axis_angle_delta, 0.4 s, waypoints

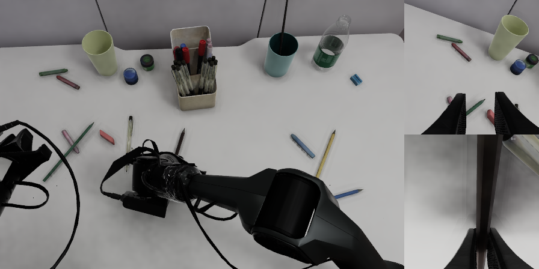R 292 54 20, 40 -11 -91, 29 96 1, 6. L 277 305 230, 87 0 -49, 17 -93 32, 21. Camera 18 0 838, 39 -2 -92, -4 -100 0

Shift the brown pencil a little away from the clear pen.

right position: 0.3 -0.7 1.9; rotation: 0.03 -0.33 0.94 15.3; gripper: 0.0
left position: 0.0 0.0 0.0; gripper: 2.1
